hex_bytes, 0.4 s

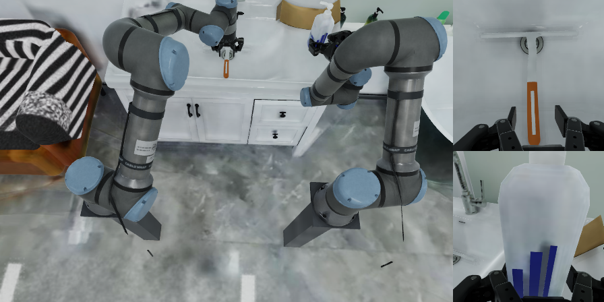R 391 1053 973, -29 37 88, 95 0 31, 70. L 8 1121 949, 1 100 7, 100 -1 -3, 57. Camera 1120, 1 92 40, 100 -1 0

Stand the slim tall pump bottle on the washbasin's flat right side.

77283683F80080080096D80C7FF8108137F981258A
